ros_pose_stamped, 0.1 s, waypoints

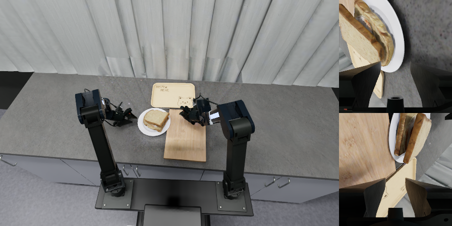R 408 -40 111, 45 61 -66, 14 68 72, 33. L 403 252 63, 25 -67 -70, -12 70 -71, 47. Camera -190 -1 996, 57 3 -82, 3 -100 -2
right_pose: {position: {x: 0.4079, y: -0.0397, z: 0.1111}, orientation: {x: 0.157, y: 0.896, z: 0.371, w: 0.187}}
right_gripper: {position: 0.0334}
left_pose: {position: {x: 0.4031, y: 0.2518, z: 0.0632}, orientation: {x: -0.105, y: 0.916, z: -0.376, w: 0.094}}
left_gripper: {position: 0.0470}

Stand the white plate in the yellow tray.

right_pose: {position: {x: 0.4129, y: -0.0498, z: 0.1122}, orientation: {x: 0.150, y: 0.901, z: 0.357, w: 0.195}}
right_gripper: {position: 0.0329}
left_pose: {position: {x: 0.4013, y: 0.2425, z: 0.0498}, orientation: {x: -0.102, y: 0.912, z: -0.393, w: 0.061}}
left_gripper: {position: 0.0456}
